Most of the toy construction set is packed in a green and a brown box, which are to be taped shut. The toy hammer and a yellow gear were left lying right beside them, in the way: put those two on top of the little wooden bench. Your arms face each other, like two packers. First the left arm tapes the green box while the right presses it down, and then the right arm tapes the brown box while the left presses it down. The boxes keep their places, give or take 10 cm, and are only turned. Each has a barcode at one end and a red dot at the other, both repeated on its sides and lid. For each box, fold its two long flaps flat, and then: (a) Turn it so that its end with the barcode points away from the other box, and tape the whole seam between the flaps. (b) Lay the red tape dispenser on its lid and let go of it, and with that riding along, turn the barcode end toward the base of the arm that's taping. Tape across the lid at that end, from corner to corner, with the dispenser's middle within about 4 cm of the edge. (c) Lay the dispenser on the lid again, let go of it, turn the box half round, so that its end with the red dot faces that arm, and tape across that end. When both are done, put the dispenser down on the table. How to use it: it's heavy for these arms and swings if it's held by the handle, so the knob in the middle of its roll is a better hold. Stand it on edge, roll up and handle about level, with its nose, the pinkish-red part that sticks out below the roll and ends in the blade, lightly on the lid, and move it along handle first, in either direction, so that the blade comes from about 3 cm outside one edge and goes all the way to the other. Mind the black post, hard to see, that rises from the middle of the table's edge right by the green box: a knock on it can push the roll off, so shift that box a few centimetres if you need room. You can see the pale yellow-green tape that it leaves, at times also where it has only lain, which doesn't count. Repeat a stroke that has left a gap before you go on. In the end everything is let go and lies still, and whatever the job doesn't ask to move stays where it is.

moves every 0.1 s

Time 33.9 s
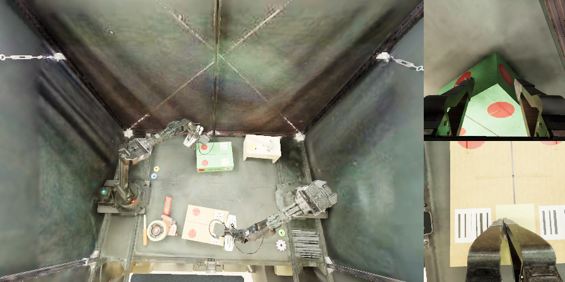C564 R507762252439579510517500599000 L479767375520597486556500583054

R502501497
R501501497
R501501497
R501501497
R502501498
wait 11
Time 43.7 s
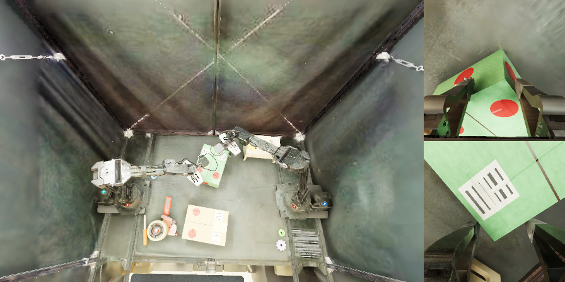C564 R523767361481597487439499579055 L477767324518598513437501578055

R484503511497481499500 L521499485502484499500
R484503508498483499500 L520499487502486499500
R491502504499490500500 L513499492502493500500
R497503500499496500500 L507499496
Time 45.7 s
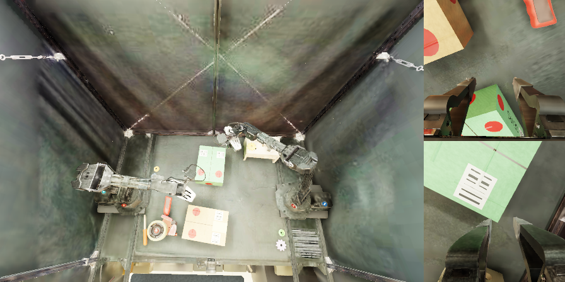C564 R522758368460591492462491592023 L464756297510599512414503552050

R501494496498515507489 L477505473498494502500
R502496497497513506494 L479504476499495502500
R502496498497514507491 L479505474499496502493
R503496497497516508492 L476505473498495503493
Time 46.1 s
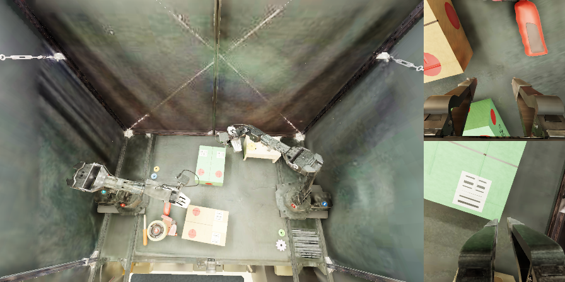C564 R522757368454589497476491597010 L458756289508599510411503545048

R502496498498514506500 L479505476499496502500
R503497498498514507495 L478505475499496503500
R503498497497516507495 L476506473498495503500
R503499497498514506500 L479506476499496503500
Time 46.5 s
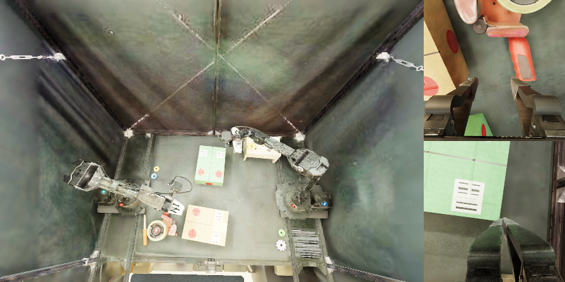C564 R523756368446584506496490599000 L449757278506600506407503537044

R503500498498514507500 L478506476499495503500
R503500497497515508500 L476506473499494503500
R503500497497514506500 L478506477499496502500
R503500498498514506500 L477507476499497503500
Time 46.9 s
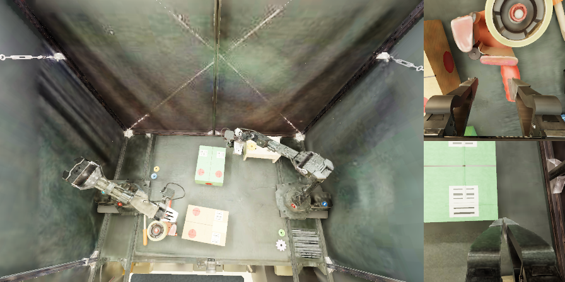C564 R524755368442580515514492599000 L442757269504600504405503530044

R503501497498515507500 L476506474499495503500
R503502497498513506500 L479506476499496503500
R501502495497512506500 L480507479499496502500
R500502494497510505500 L483508482500496502500
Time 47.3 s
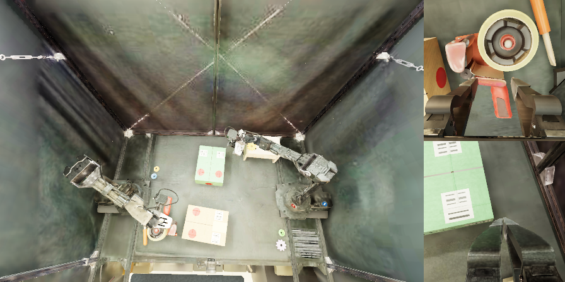C564 R526755369439576524530495595000 L435758261502600501403502523044

R500502494497510505500 L484508483500497502500
R499502494498508504500 L486508486500498502500
R499503494498506503500 L489507490
R499503493498505502500 L492509493501499502500
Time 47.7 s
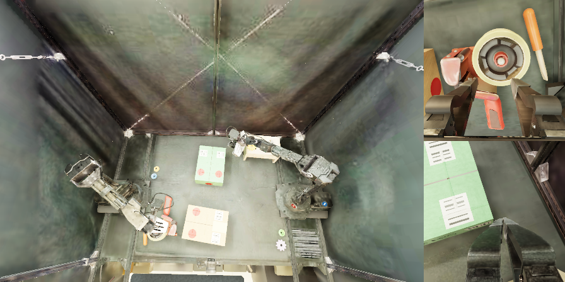C564 R526755370438573529539497592000 L431759255501600499402502520044

R499503493498504502500 L494510495
R499503494498504502500 L494511497
R500503494498504502500 L494511497502500502500
R500503494498504502500 L494512497
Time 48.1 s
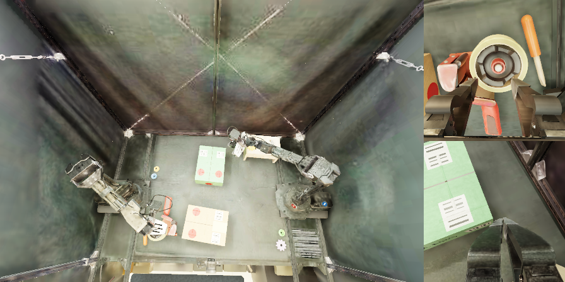C564 R527755370438572532544498590000 L430761253501600498402501519044

R499503494498504502500 L494512497502499502500
R498503494498502502500 L495510498
R498503494 L497508500
R499503494 L497506502
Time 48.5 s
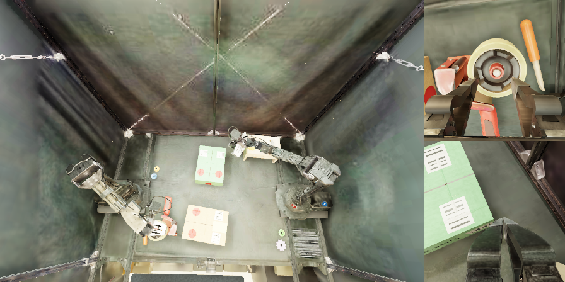C564 R526755369438571533547500588000 L429762252501600498402501517044

R499503494 L498506502
R499503494 L498506502
R499503495 L498506502
R499502497 L499504502
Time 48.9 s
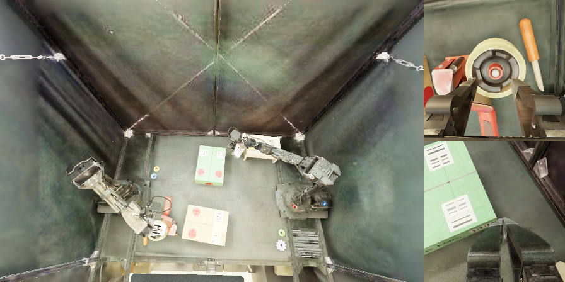C564 R526756368438571532547501588000 L429763252500600498402500517044

L499502501
hold
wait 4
L499504499
L499507499
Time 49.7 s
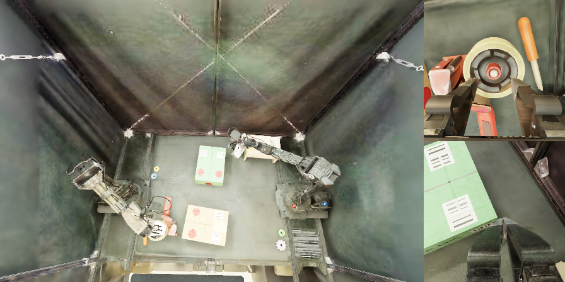C564 R526756368437571532547501589000 L428764253499600500402499518044

L499510499
L500510499
L500511499500501500493
L501510499500500499493
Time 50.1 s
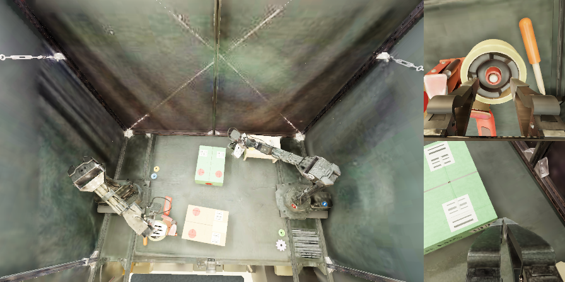C564 R526756368437571532546501589000 L428767252499600500402499518040

L500510500
L500507500
L500507500499500500494
L500508500499500500494
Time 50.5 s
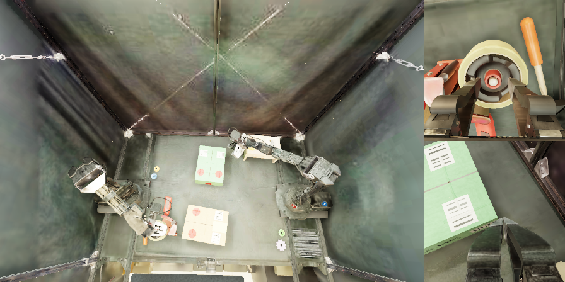C564 R526756368437571532546501589000 L428770253500600500402500518035

L500507500
L501504500
L501502500
hold
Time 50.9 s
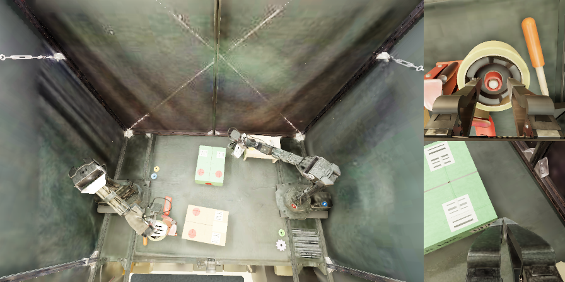C564 R526756368437571532546501589000 L428771252500600500402500518034

hold
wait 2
L500501500500500500467
L500501500500500500467
L499501501501500501477
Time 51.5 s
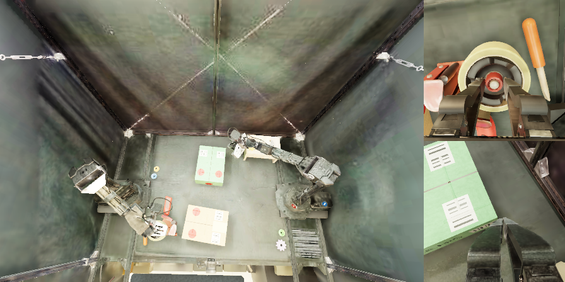C564 R526756368437571532547501589000 L428771252500600499402501518024

L499501501501500501477
L500501501500500501477
hold
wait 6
L500493500496500501490
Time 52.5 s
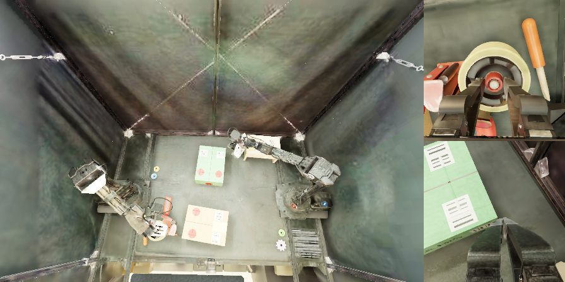C564 R526756368437571532547501589000 L428771252500600499402500518024

L500485500491500502490
L500473500484500502490
L500463497479499502490
L504455498478498501490
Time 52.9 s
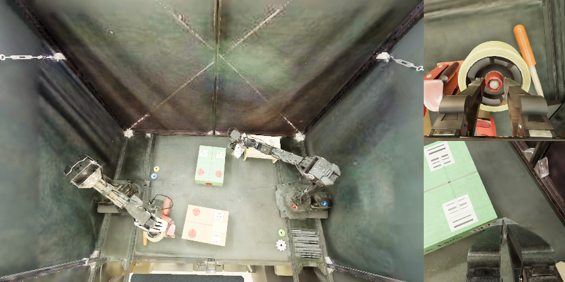C564 R526756368437571532547501589000 L427764253494598482402498520024

L505453500479498501490
L505462499484498500490
L511462505490498498490
L516460512493499497490
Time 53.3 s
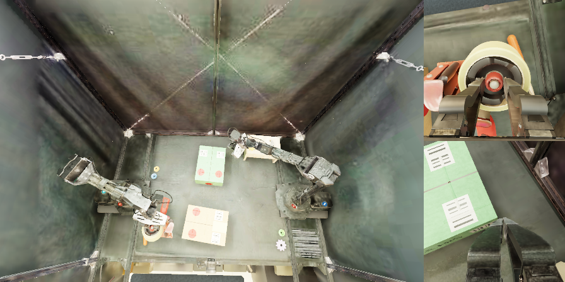C564 R526756368437571532547501589000 L427754255490594467402497519024

L520457517495499497490
L523464524496499496490
L525471528497499496490
L526476533498499496490
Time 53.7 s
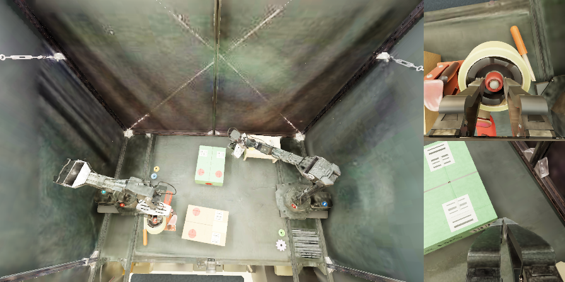C564 R526756368437571532547501589000 L432746263490593465402497520024

L520481523499499496490
L520483524499499496490
L522483527499500496490
L526482534499499496490
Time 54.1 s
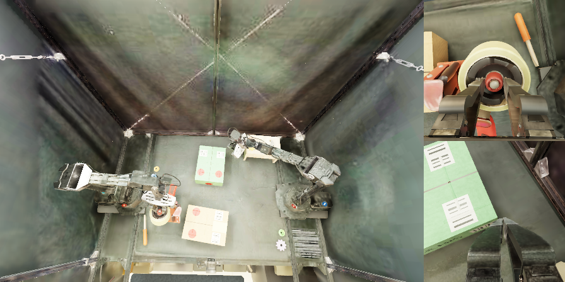C564 R526756368437571532547501589000 L438743274490593464402497520024

L522484526500498496490
L521484526500499496490
L523483528500500496490
L526482536500499496490
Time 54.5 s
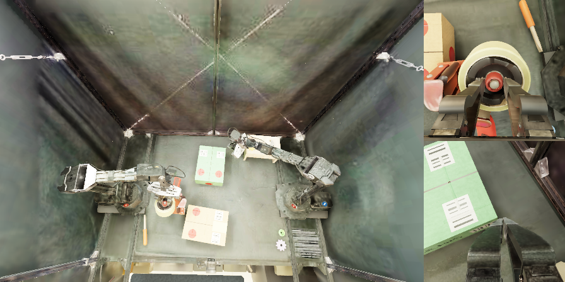C564 R526756368437571532547501589000 L443741284490592463402497519024

L520484528500499496490
L519484527501499496490
L521483530501500496490
L525482536501500496490
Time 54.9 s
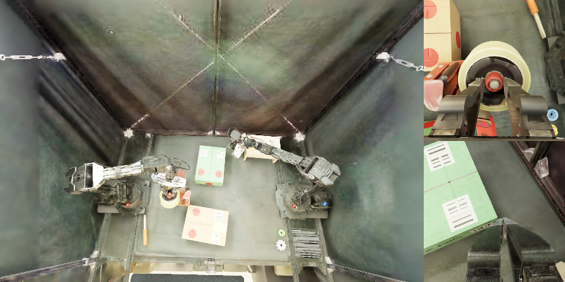C564 R526756368437571532547501589000 L448739292490592463402497519024

L520484529501499496490
L519484529501499496490
L521483531501500496490
L524481537501500495490
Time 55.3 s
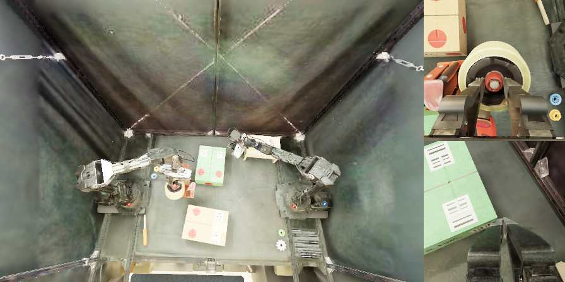C564 R526756368437571532547501589000 L455736304490592462402497519024

L518483528501499495490
L518483528502500496490
L520482531502501496490
L522481535502501496490
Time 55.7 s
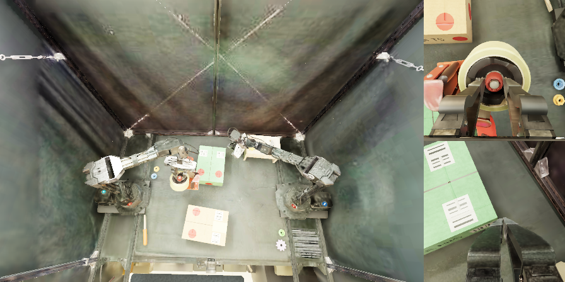C564 R526756368437571532547501589000 L460735313490592462402497520024

L517481530501507495490
L512482522501513494490
L508485512501519494490
L507485507502521494490
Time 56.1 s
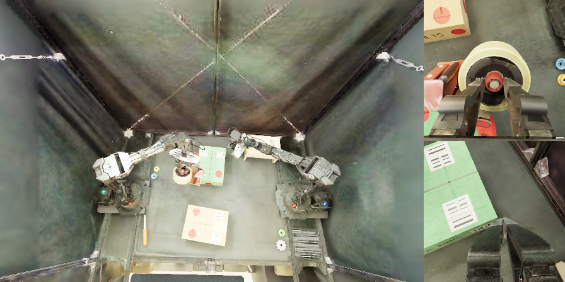C564 R526756368437571532547501589000 L463733321485592463407500536024

L506485505502522494490
L506485504502523495490
L506486503502523496490
L505486504503523496490
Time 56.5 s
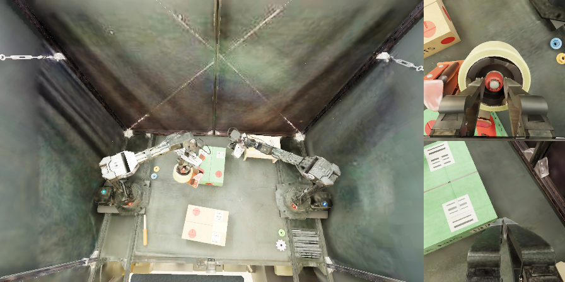C564 R526756368437571532547501589000 L464733323477591467420501560024

L505485504504523496490
L505485504504523497490
L506485505505522497490
L506485505505522497490
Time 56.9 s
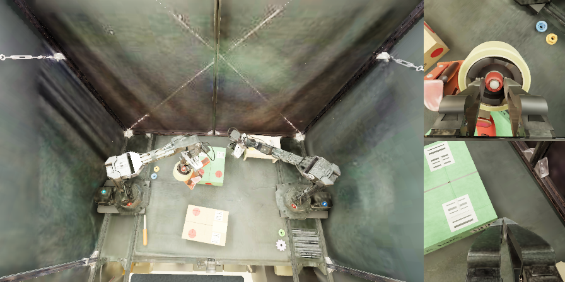C564 R526756368437571532547501589000 L464733325468592476440500580024

L505484505507522496490
L505484504508522496490
L506485505509522494490
L507485505510521492490
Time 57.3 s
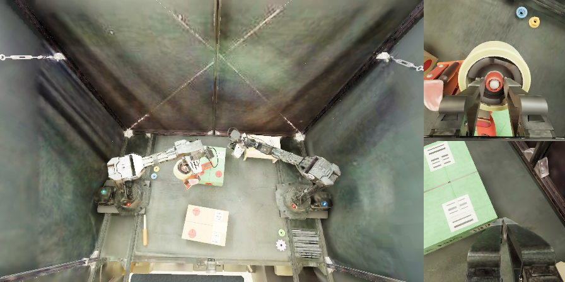C564 R526756368437571532547501589000 L465733326463593491464495593024

L507484506510521491490
L504482506511521492490
L502481505511521493490
L502480505511521493490
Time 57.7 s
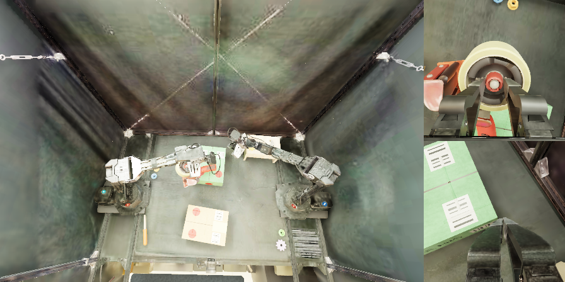C564 R526756368437571532547501589000 L467734329466594508488487598024

L502480506511521494490
L502481507512521495490
L502480507513521495490
L503480507513521496490
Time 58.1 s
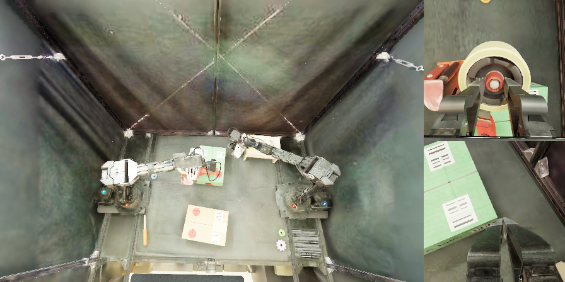C564 R526756368437571532547501589000 L468733331470592524511478597024

L502481505509513495490
L501481503506506494490
L500481502503501494490
L500481502503501494490
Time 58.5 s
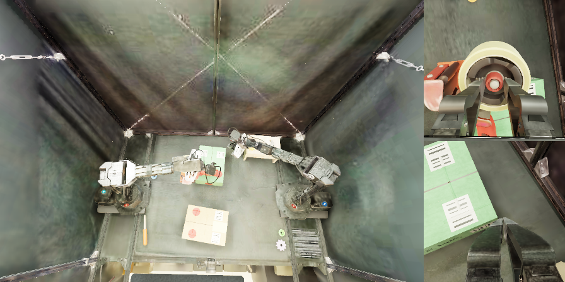C564 R526756368437571532547501589000 L469733332473591532522473594024

L500481502503501495490
L500482501502501495490
L500485501502500495490
L501490500501500497490
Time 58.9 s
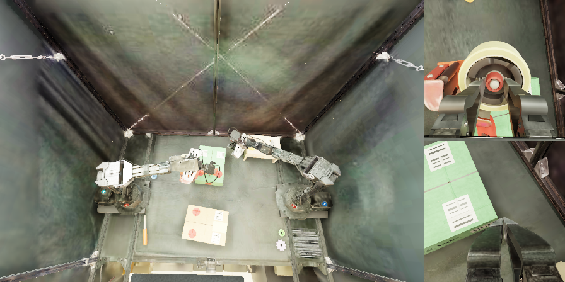C564 R526756368437571532547501589000 L468730332475591534522471593024

L502494500
L503497500
L502498500
hold
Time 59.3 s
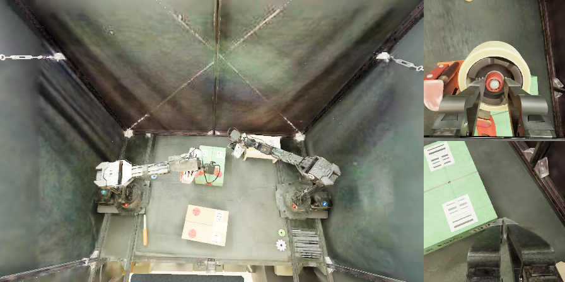C564 R526756368437571532547501589000 L469729332477591534521470593024

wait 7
L501500503504507499490
L503499505508514499490
L503499506509519498490
L502502506509520498490
